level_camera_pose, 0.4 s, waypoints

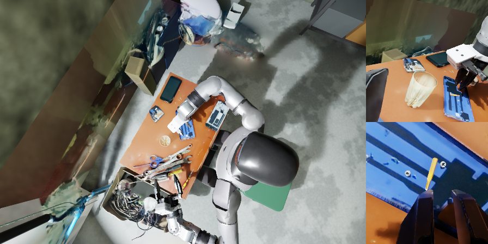R 5 896 198, -2 100 1, -71 -2 71, 13. L -68 742 -76, -25 1 97, 91 -34 24, 78. Camera 933, 0 98 21, 100 0 0
R501724300498600501429498571013 L483685231475501597591466524078

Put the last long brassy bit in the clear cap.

R502723297501600500430500571012
